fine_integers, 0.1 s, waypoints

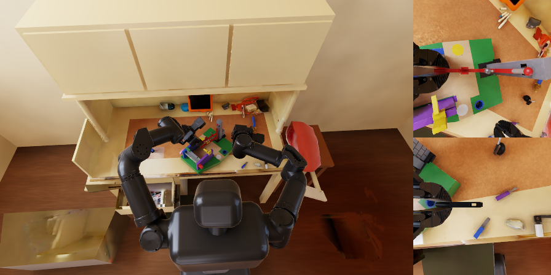R 507 -162 83, 9 5 -99, -98 16 -8, 10. L 561 50 106, 26 -41 -87, -85 -53 0, 7. Camera -165 36 1249, 55 -2 -83, -5 -100 -1
50717,-16229,8335,-19719,23088,-285,1000,56082,4961,10566,24722,-13680,6501,712

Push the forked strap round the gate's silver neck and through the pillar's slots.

51979,-11289,12335,-19181,18356,-2309,0,56077,4939,10580,24726,-13635,6479,0
